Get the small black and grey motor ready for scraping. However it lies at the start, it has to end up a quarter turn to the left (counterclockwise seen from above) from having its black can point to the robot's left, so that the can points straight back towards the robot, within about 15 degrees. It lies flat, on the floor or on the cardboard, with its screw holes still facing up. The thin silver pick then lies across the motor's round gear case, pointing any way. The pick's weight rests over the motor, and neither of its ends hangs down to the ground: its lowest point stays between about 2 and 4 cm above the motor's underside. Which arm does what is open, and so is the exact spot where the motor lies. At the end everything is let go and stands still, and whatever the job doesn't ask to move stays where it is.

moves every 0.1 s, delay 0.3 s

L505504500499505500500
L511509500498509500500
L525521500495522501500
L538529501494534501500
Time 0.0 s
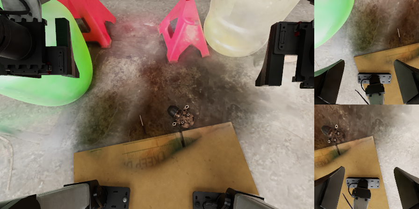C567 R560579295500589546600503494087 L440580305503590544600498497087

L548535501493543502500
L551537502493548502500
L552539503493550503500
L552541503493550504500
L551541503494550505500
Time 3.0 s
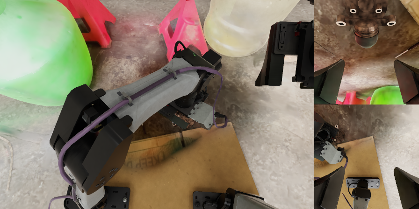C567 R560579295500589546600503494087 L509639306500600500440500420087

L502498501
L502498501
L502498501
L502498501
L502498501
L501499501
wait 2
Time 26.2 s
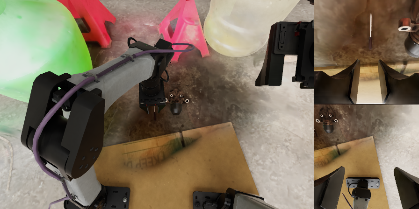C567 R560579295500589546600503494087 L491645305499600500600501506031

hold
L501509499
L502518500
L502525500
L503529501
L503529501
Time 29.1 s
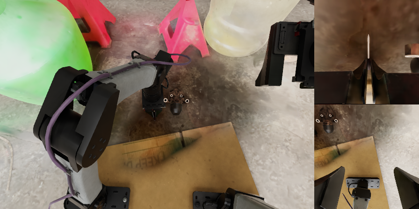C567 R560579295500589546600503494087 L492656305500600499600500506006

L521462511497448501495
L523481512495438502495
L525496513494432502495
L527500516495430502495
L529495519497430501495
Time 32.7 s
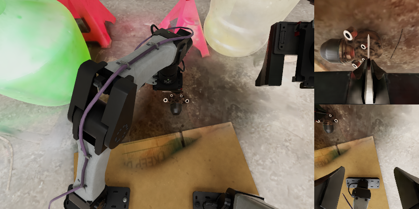C567 R560579295500589546600503494087 L513647324501600499504501600006

L499508501
L500507502
L499507501
L499505500500500500514
L498503500500500501513
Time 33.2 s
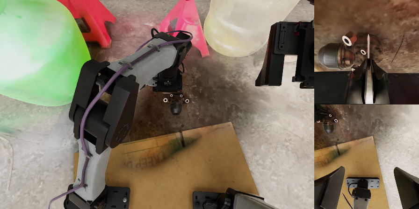C567 R560579295500589546600503494087 L513650324500600498504502600006

L498503500500500501510
L498504503
L498504504
L499504504
L498493503
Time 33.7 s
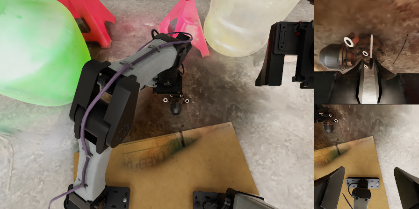C567 R560579295500589546600503494087 L513650323501600497504503600017

L498483503
L495461498
L492438494
L491433488500500500533
L489431484500500499533
L490444484500500499520
L492458486
L494469489
L496473491
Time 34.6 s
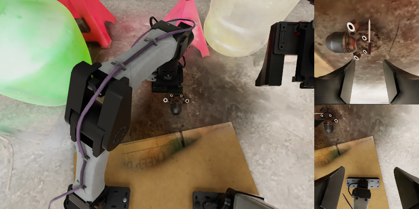C567 R560579295500589546600503494087 L512639323500600499504501600049

L497473493
L497475494
L498481495
L498490495
L499500497
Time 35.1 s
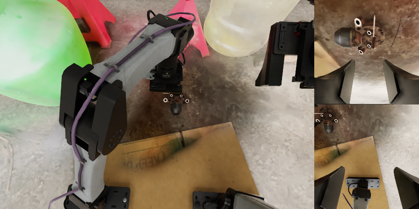C567 R560579295500589546600503494087 L511634321499600499504501600050

L500504498
L501504500
L501504500
L501504500
L501503500
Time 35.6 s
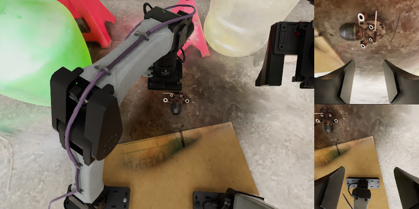C567 R560579295500589546600503494087 L510629320500600499504501600050

L501504500
L501504500
L501503500
L501503501
L500503501
L500503501
L500503501
L500503501
L500503501
L500503501
L501503501
L500503501
L501503501
L501501501
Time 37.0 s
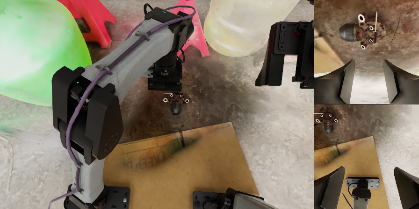C567 R560579295500589546600503494087 L510630320500600499504501600050

done
